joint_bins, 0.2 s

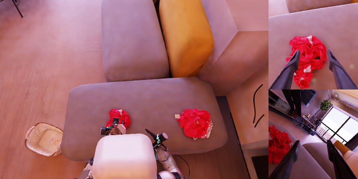R joints 3 -28 18 -1 -19 -3 -44, 243 -107 178, 68 67 30, 37 -67 64, 42. L joints -24 4 -35 -18 2 30 65, 316 35 197, 82 -14 -56, -16 -99 1, 42. Camera 61 -43 1120, 44 -2 -90, -6 -100 0

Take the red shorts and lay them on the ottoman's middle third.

138 122 123 128 132 125 118 255 140 118 124 163 124 137 108 253
